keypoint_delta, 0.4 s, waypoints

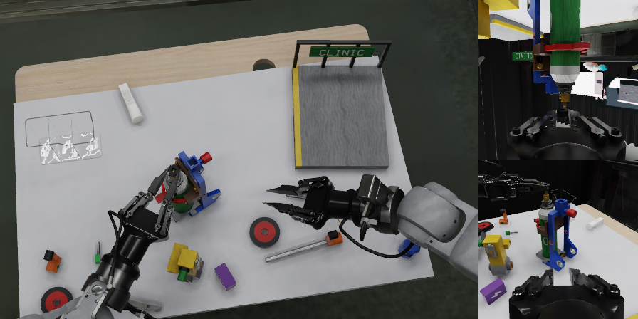R 57 1149 354, -83 50 25, 29 0 96, 23. L -115 1068 373, 44 -2 90, -90 0 44, 18. Camera 1270, 0 94 35, 100 0 0

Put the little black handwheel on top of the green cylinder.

R500498502502500505500500496 L497510501514499492482499508
